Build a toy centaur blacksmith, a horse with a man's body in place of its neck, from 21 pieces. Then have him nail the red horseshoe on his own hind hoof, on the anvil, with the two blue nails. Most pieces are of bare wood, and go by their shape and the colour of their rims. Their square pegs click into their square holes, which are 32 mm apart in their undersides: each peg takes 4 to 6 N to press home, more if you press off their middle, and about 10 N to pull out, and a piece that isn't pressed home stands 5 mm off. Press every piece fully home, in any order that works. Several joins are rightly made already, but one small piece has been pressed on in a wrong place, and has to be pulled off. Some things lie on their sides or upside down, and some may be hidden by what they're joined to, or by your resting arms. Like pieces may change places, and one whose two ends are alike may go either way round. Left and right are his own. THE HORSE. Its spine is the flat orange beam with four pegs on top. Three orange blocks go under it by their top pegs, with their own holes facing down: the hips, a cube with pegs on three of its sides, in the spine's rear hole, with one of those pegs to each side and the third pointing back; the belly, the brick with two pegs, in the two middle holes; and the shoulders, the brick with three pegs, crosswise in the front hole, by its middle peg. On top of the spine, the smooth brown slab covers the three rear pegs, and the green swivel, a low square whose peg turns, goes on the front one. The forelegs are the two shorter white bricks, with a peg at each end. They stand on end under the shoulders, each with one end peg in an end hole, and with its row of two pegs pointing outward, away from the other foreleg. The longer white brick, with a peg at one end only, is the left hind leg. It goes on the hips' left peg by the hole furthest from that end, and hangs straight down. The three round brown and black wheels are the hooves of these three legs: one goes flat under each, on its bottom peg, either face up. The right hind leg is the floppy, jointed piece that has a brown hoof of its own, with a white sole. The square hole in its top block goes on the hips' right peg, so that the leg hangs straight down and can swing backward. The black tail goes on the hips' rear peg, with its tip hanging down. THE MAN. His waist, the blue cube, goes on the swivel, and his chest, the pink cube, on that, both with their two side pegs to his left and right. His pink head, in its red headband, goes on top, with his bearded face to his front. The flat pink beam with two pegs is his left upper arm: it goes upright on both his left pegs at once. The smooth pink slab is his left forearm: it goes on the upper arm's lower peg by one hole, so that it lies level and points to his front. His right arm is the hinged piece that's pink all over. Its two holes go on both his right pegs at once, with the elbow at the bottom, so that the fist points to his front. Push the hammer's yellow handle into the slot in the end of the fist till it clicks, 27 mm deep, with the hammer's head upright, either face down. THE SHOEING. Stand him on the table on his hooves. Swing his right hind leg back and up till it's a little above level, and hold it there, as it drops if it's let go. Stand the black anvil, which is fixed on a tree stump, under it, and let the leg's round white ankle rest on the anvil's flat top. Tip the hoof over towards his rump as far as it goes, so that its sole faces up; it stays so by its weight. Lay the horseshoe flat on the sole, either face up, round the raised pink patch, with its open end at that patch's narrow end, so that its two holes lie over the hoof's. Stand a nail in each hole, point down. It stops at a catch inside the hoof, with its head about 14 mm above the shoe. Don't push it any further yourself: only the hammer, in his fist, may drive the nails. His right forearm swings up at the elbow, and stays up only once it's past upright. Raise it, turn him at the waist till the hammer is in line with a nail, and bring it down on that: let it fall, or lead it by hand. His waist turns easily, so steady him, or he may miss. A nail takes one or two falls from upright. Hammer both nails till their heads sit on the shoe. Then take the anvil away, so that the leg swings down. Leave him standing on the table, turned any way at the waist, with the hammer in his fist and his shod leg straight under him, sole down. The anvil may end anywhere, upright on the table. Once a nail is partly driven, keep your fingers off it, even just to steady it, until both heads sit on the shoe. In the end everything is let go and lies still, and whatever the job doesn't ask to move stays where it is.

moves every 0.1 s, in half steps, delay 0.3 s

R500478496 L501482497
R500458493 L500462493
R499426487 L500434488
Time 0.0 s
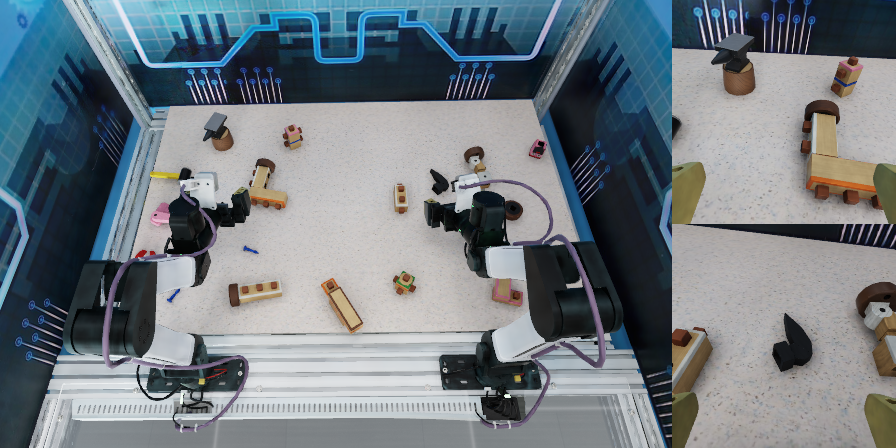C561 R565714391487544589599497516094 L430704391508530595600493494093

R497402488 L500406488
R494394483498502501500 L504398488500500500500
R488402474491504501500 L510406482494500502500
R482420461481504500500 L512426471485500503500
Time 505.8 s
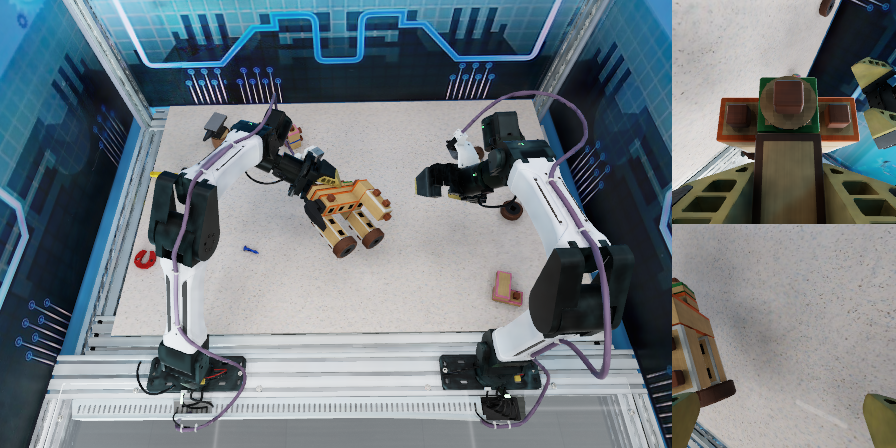C561 R549693379448581529586549517092 L498695381586545476551419529031

R571538504474532486500 L476492515478482500490
R562532503476528489500 L480494510481486500490
R568538502475532487500 L478494514479484501490
R571538500473534487500 L478494514479482501490
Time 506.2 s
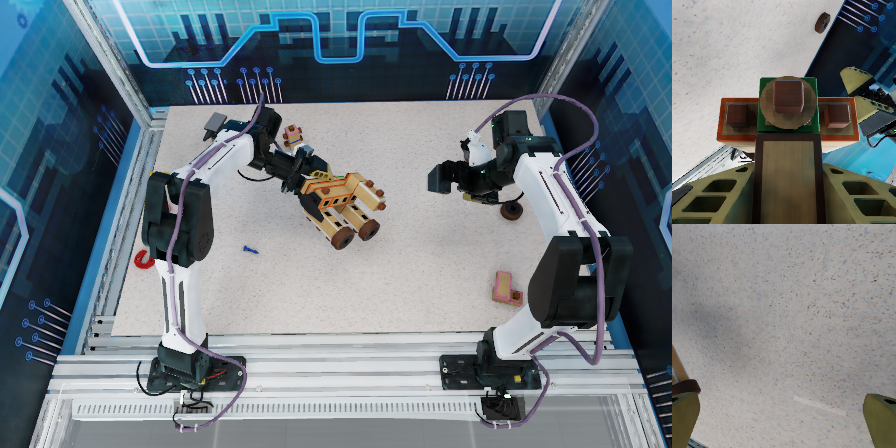C561 R559697381458586529590544502092 L494695385587545481549421538031

R561532499476528489500 L487496506481486500490
R568536499475532487500 L485496507484486501490
R573540499473534487500 L487496509484486501490
R560534497476528489500 L492496505487490501490
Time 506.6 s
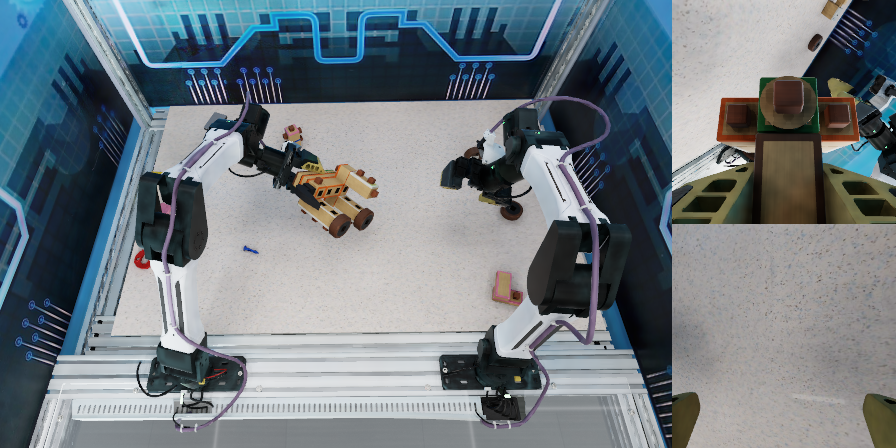C561 R569701384467590527591538485092 L489694389589545487545425549031

R566538496474532488500 L497498499490496499490
R572538494473534487500 L503498493493500500490
R561532494476530489500 L508498490494502499490
R568538492474532488500 L508498490
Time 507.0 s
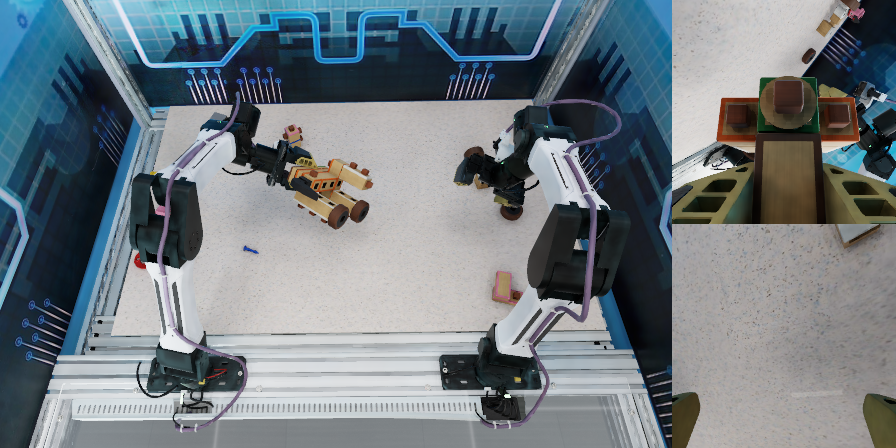C561 R578705386476594524590531470092 L485694392589545492541428556031

R573540491470534486500 L508498490
R561534492474530488500 L508498490
R566538488473532487500 L508498490
R571540485470536486500 L508498490
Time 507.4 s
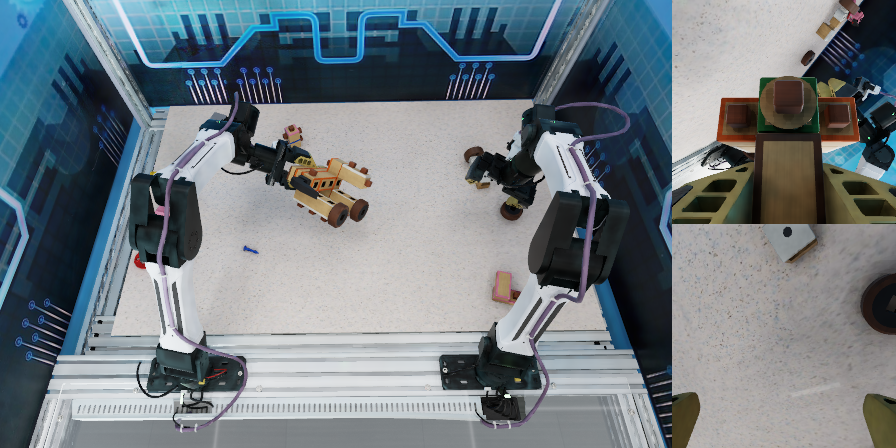C561 R588709389484597520587523456092 L485694392589545492541429557031

R560534486474530488500 L508498490
R560542483472530490500 L508498490
R553542475472528490500 L506498491
R552542481475528490500 L505498492
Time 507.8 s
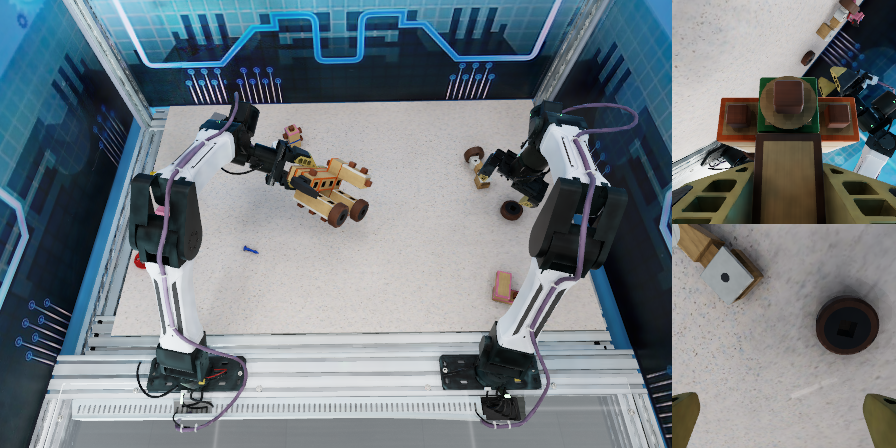C561 R598713392493599514580514442092 L485694392589545492541429557031

R543538475476522492500 L505498492
R528538473480516494500 L505498492
R517538470482510497500 L506498491
R510538472485508498500 L506498491
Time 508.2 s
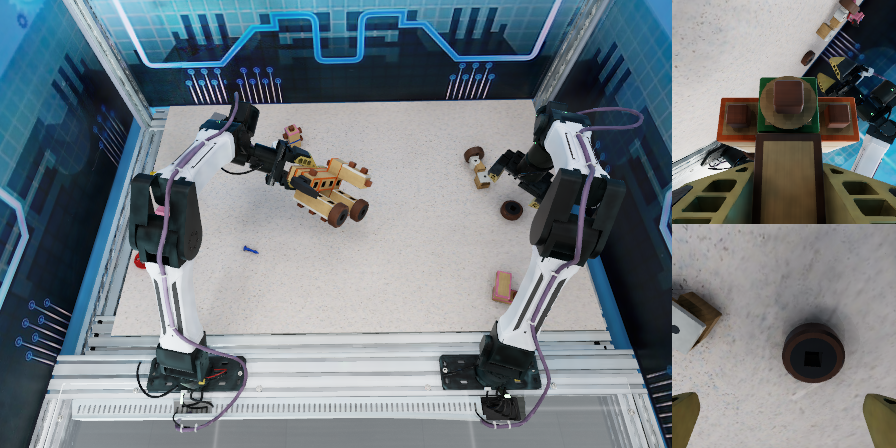C561 R605718393499600508573506432092 L485694392589545492541429557031

R509540473486506500500 L505498492
R509544473486506500500 L503498493
R507548474486506500500 L503498493
R509550473487506499500 L504498495
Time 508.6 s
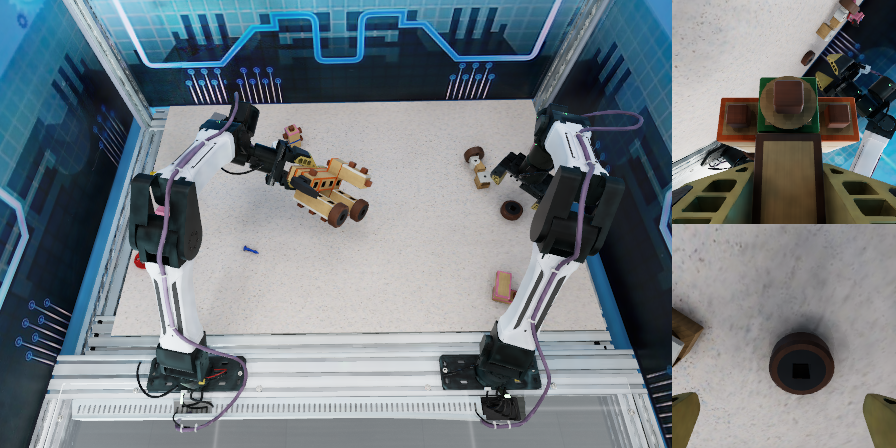C561 R607720392501600506571504430092 L485694392589545492541429557031

R509550473487506499500 L504498495
R507542474488506500500 L504498495
R509534477490506499500 L504498495
R508530476488506500500 L504498495
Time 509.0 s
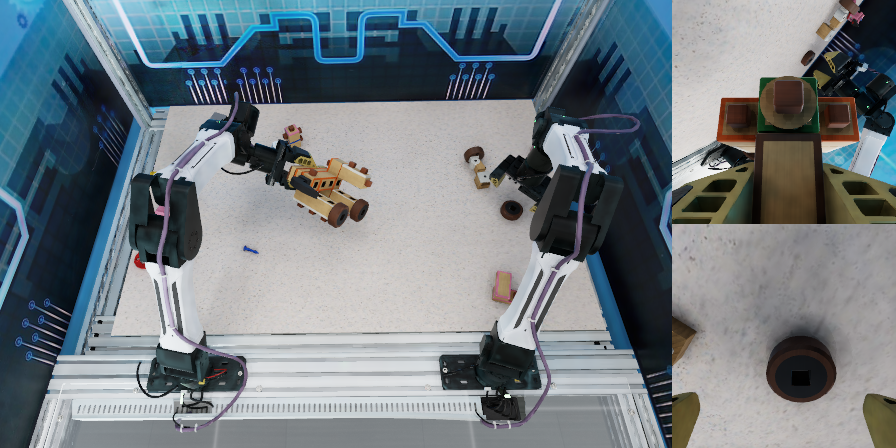C561 R607723392501600505571503430092 L485694392589545492541429557031

R507530474488506500500 L504498495
R507530474488506500500 L504498495
R507530474488506500500 L502498496
R506530472488506500500 L502498496
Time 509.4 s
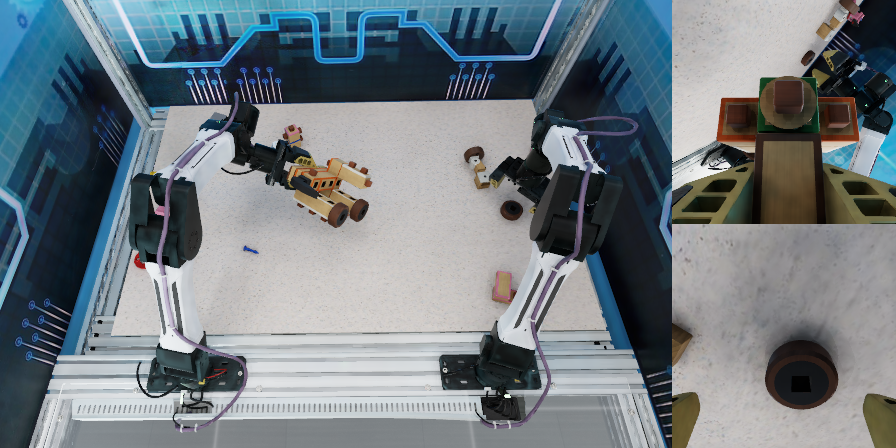C561 R607724392501600505571503429092 L485694392589545492541429557031

R506530472486506500500 L502498496
R506530472486506500500 L502498496
R506528472486506500500 L502498496
R506526472488504500500 L502498496
R506524472488504500500 L502498496
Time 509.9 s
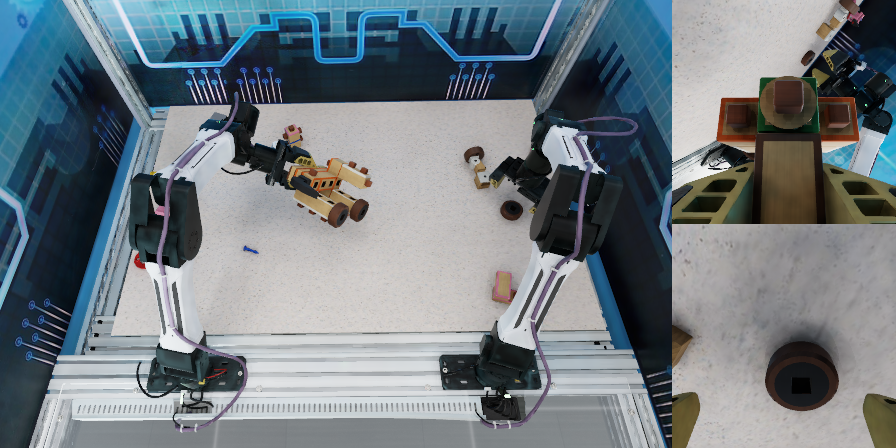C561 R607724392501600506571503429092 L485694392589545492541429557031

R506526472488504500500 L502498496
R506526472488504500500 L503498498
R506526472488504500500
R506524472488504500500
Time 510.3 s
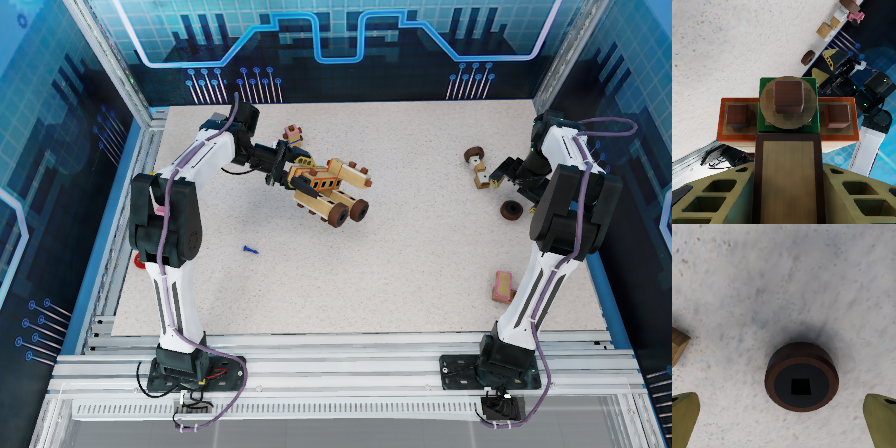C561 R607725392501600505570503429092 L485694392589545492541429558031

R506526472488504500500
R507520477490504499500
R506518480490504499500
R504518481490504499500
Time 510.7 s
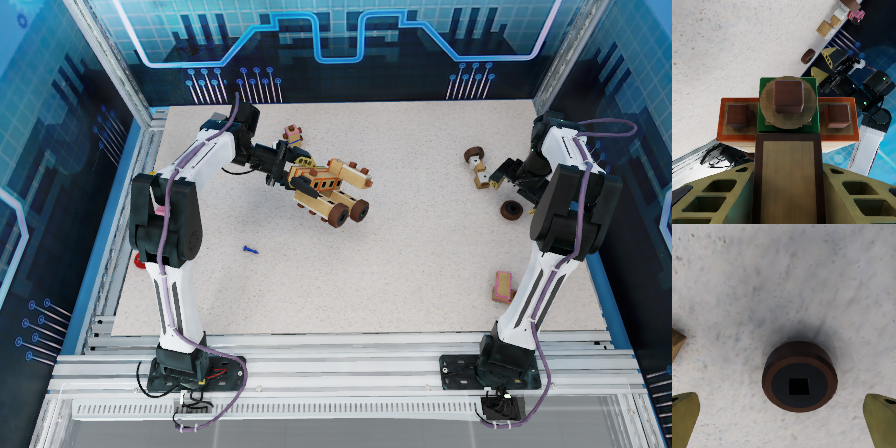C561 R608725392501600504570503429092 L485694391589545491541429558031

R504518481490504499500
R504518481490504499500
R504518481490504499500
R504518481490502499500
R503516482491502501500
R502512485493502500500
R501508487
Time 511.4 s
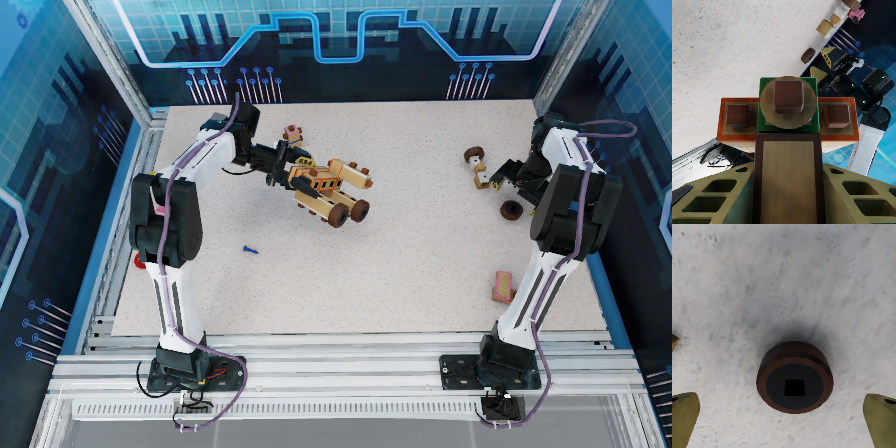C561 R608726391501600503570502428092 L486694391589544491541429558031

R500506488
R500506488
R500506488
R498506489
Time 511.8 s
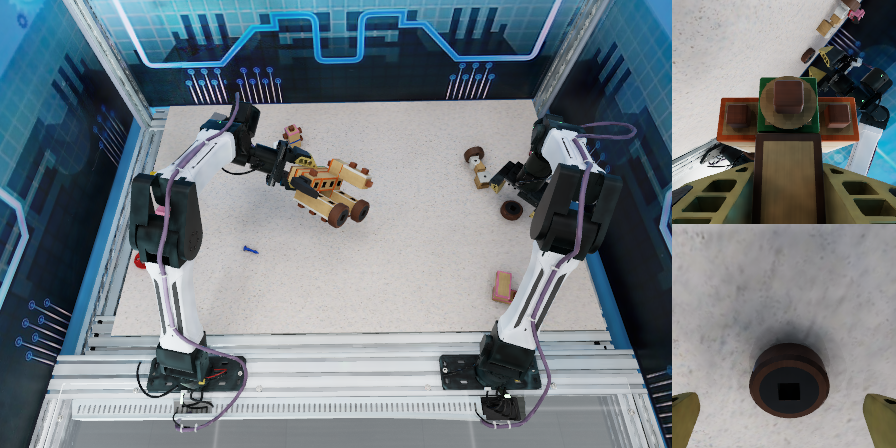C561 R608727390501600502569501428092 L486694391589544491541429558031

R498506489
R498506489
R497516488
R497524488494498502500
R498528489
R501520497
R501516502
R503516505
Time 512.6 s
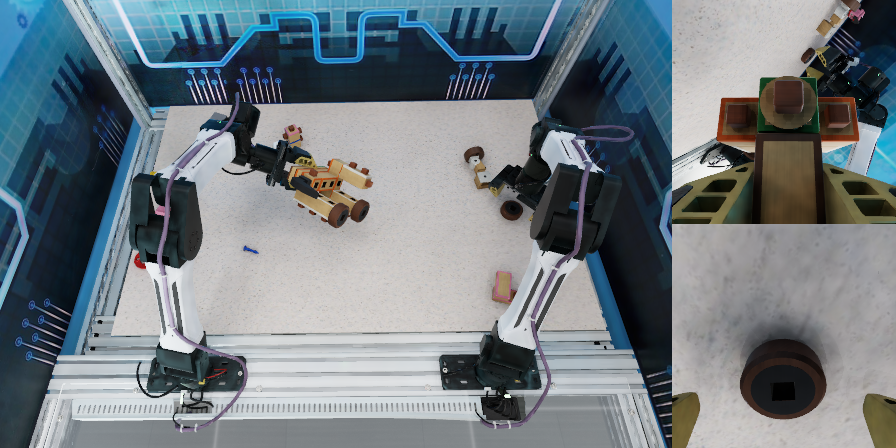C561 R608729389501600499569499428092 L486694391589544491541429558031

R504518507
R504520507
R504518507
R503512505
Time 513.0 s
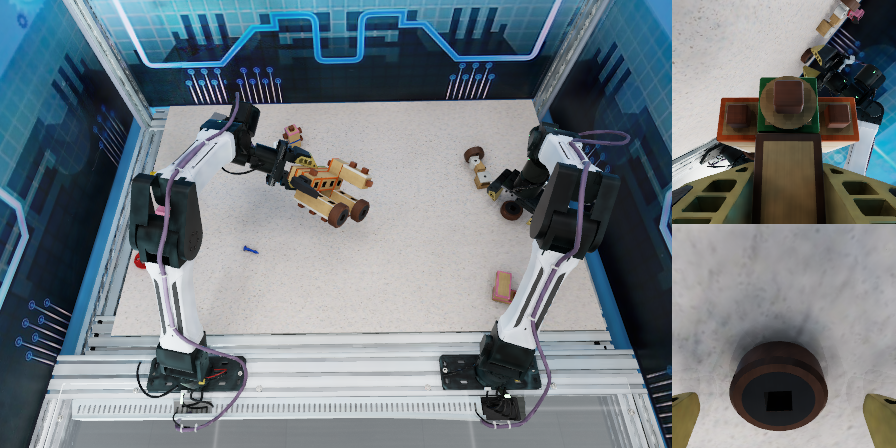C561 R608732388501600498569498428092 L486694391589544491541429558031

R503506505
R503502505
R503500505
R503502505
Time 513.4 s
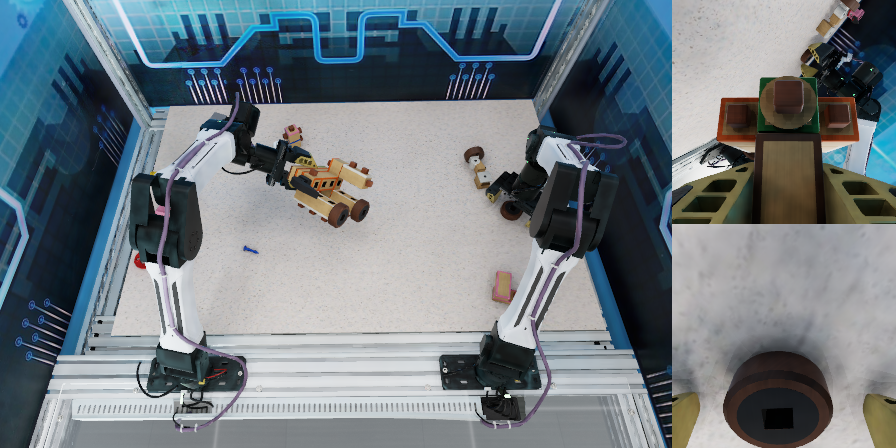C561 R608734388501600498569498428092 L486693391589544491541429558031

R503500505
R502500503
R502500503
R502502503
R502502503
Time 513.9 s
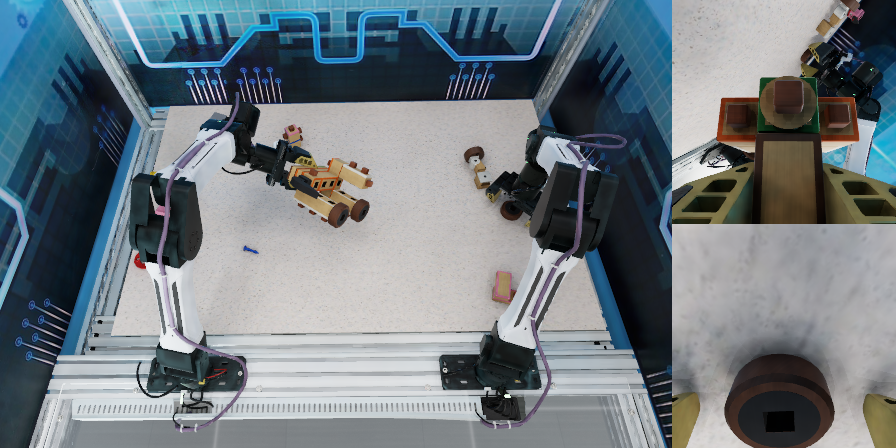C561 R608734388501600499569499428092 L486693391589544491541429558031

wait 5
R502500499500498500460
R502500499498498501460
R500500500498498501465
R500500500500498500485
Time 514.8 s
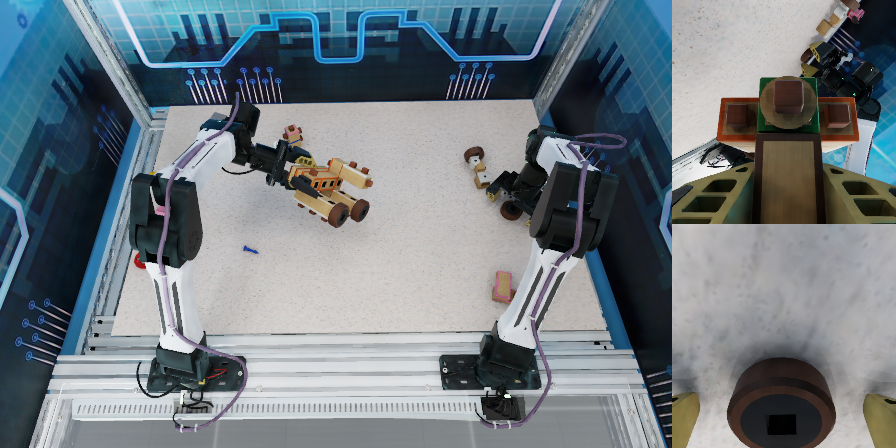C561 R608734389501600499569499428083 L486693391589544491541429558031

R498498501500498500487
R500498500500498500488
R500498500500498500488
hold
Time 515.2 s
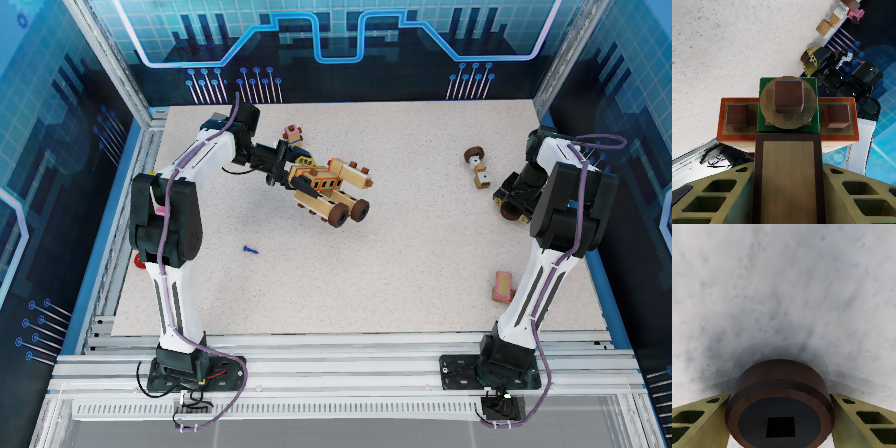C561 R608734388501600499569499428051 L486693391589544491541429558031

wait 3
R500470500
R500442500
R486416497505494504490
R475394497513492506490
R470396493514490507490
R445400492527486513490
R421416489535480521490
R403430486541474523490
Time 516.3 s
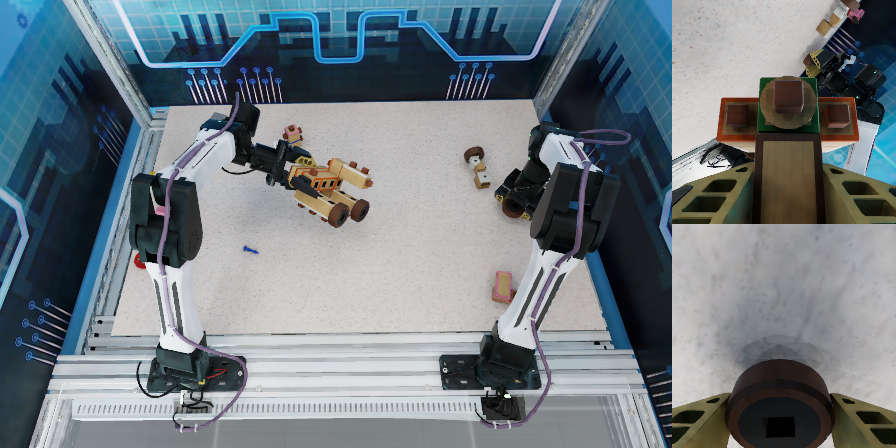C561 R608729388501600500570499428051 L486693391589544491541429558031

R394432506549472525490
R393430519557470525490
R395428525559470526490
R396428524561470525490
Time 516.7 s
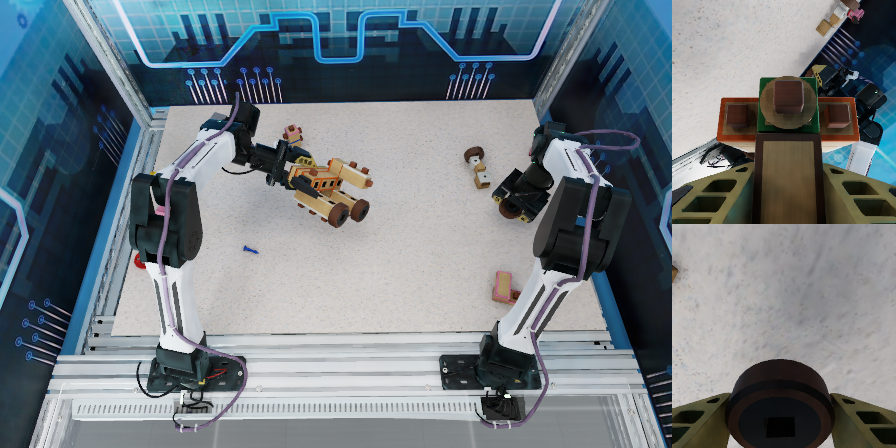C561 R600722382494599509573510433051 L486693391589544491541429558031

R395426522562468527490
R394424523564468526490
R394420523564468526490
R393418521565468527490
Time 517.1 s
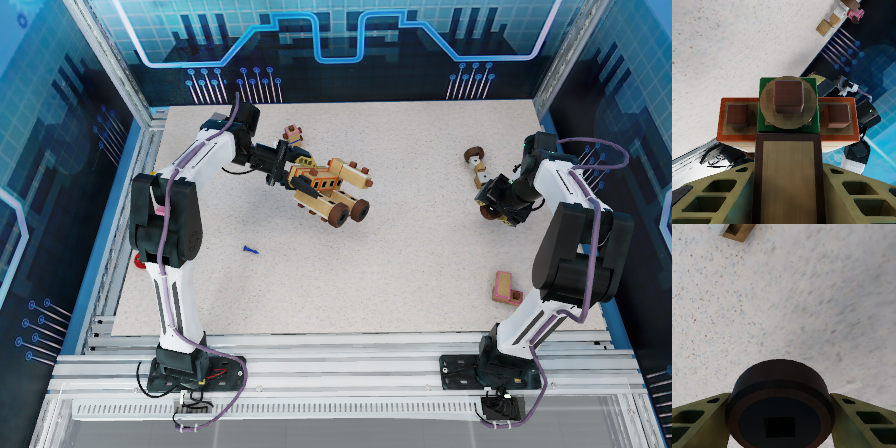C561 R587718380482595527578530445051 L486693391589544491541429558031

R393416521565468527490
R393414519566470529490
R390410518564470530490
R392406517564470530490
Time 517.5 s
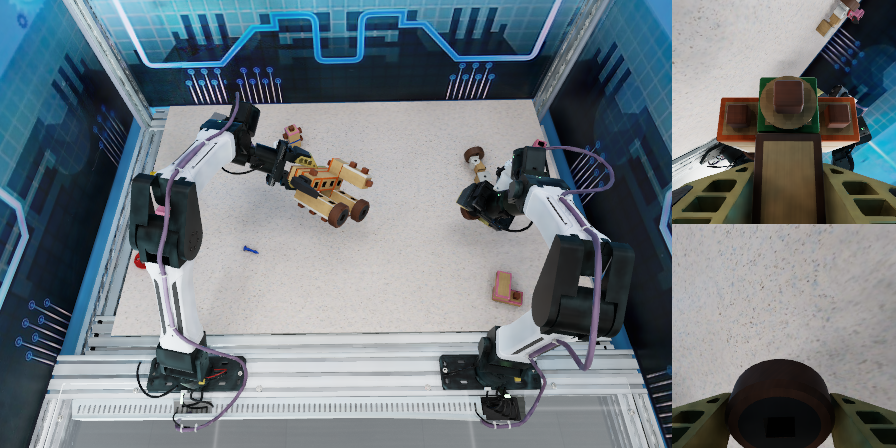C561 R573714379469585543580548463051 L486693391589544491541429558031

R394402516565470532490
R393402511565470532490
R393400507565470532490
R393394507567470533490
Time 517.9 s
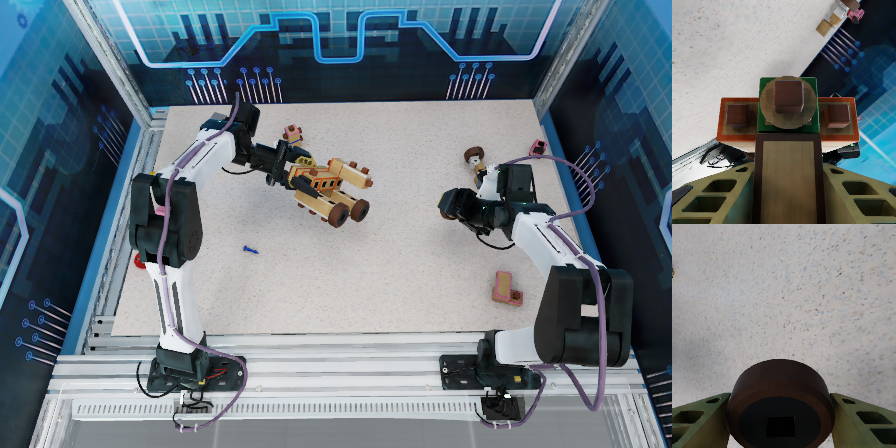C561 R560711379456571555578561484051 L486693391589544491541429558031

R393390504568470535490
R396386500569470534490
R398384496568470532490
R425392501556476528490
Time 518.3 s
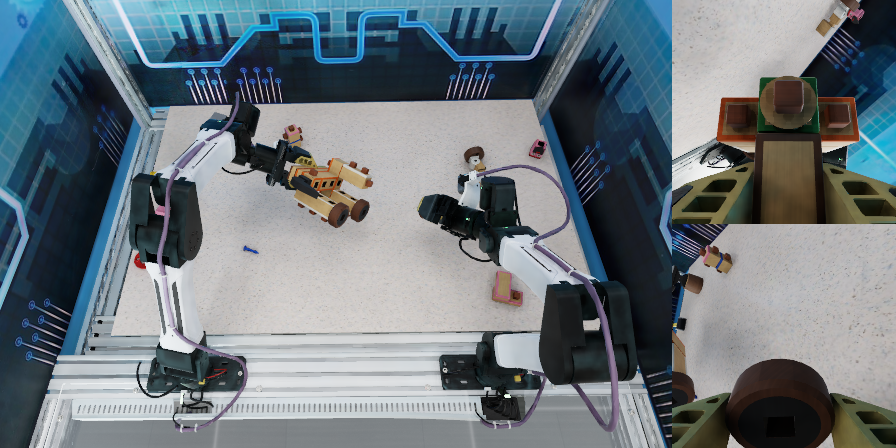C561 R546708378443554562571570506051 L486693391589544491541429558031

R433398500552478526490
R437410495547480525490
R435422487543478522490
R442430495536482520490
